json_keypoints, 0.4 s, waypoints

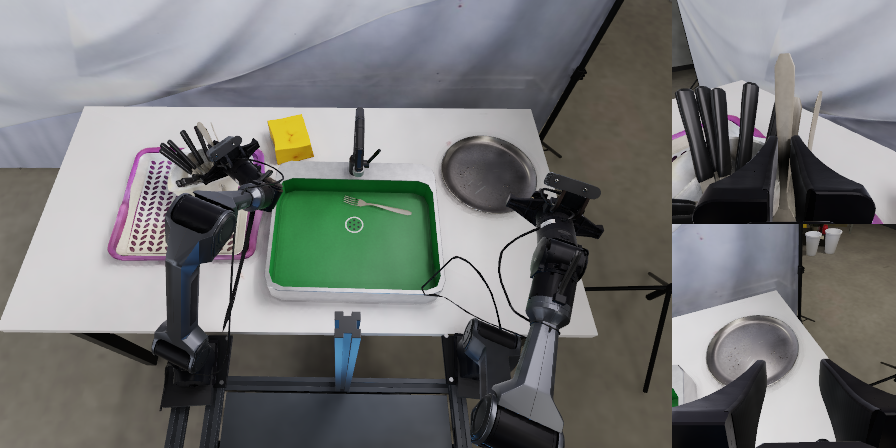R 240 -422 288, 77 -39 -50, -44 -90 1, 39. L 491 294 151, 73 66 -18, 67 -74 1, 10. Camera -170 3 974, 47 -1 -88, -2 -100 0
{"right": {"points": [147.0, -375.7, 347.5, 253.1, -395.7, 287.3, 226.7, -449.0, 287.9]}, "left": {"points": [402.7, 214.6, 172.3, 500.5, 282.5, 151.4, 480.7, 304.5, 151.1]}}

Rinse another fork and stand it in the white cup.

{"right": {"points": [146.9, -375.6, 347.5, 253.2, -395.2, 287.2, 226.4, -449.3, 287.7]}, "left": {"points": [401.9, 212.2, 170.5, 497.8, 282.2, 150.2, 484.6, 297.2, 150.0]}}
